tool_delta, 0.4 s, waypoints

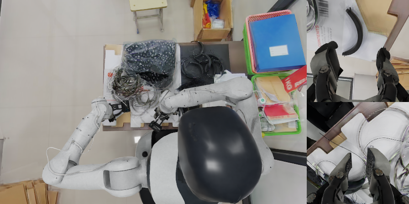R 36 1150 96, -20 94 -27, -81 -1 59, 23. L -246 1144 119, 5 100 3, 21 2 -98, 60. Camera 1227, 0 99 16, 100 0 0

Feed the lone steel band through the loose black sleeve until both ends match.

R509501511502501495499 L498502505499497503501
